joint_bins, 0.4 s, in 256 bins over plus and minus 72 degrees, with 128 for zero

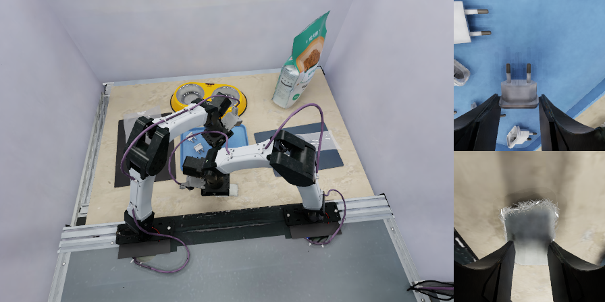R joints 71 113 76 -51 1 -14, 123 1 20, 2 2 -100, 99 -10 2, 34. L joints -41 120 92 -50 6 17, 312 28 43, 9 -21 -97, -85 -52 3, 38. Camera -190 12 889, 49 -3 -87, -10 -99 -2

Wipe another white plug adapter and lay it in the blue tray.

128 129 129 129 128 128 0 128 129 129 128 128 128 0
